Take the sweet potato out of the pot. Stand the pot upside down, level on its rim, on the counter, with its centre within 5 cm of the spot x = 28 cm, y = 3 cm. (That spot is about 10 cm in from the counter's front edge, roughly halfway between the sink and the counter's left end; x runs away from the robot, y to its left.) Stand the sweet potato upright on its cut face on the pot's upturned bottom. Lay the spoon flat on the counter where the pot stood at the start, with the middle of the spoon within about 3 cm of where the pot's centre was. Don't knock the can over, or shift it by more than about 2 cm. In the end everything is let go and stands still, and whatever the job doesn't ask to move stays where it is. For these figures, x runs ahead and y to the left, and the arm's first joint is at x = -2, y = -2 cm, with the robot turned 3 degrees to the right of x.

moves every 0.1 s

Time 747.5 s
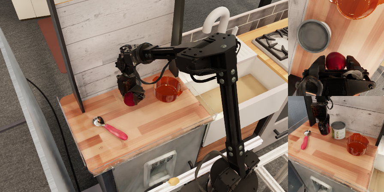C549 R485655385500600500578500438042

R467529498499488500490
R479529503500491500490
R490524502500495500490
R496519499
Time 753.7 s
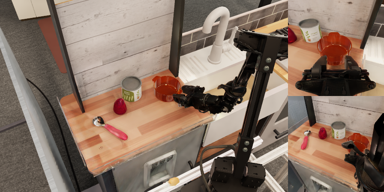C549 R523661396433545560567500575035

R496499502502498500466
R496499502502498500471
R496499501501498500471
R496499500501499500471
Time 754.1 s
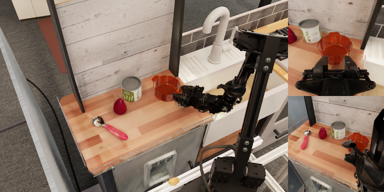C549 R523661396433544559566500575030

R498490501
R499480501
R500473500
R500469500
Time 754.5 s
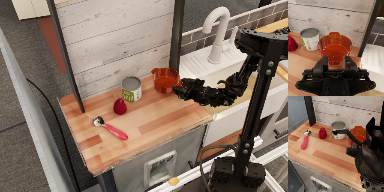C549 R522654397432542561566499575030

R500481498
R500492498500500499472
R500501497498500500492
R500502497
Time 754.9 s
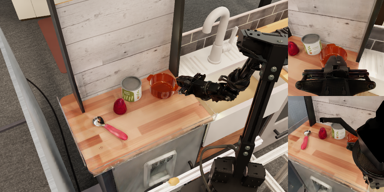C549 R522649398432541561566498575000

R500500500500500500500
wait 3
R504507502497496497540
R507514505495491495540
R509516506494490494540
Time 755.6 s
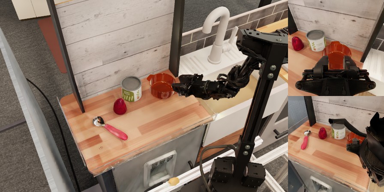C549 R521652397427546551557499582036

R509516505494491493521
R508510504496496495508
R506504503
R504502501
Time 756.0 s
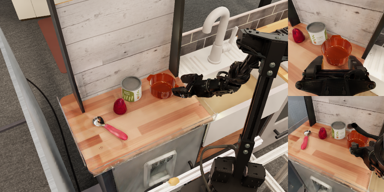C549 R522655398426551544551500586050

R504502501
R504502501
R504502501
R504501501
R502500501
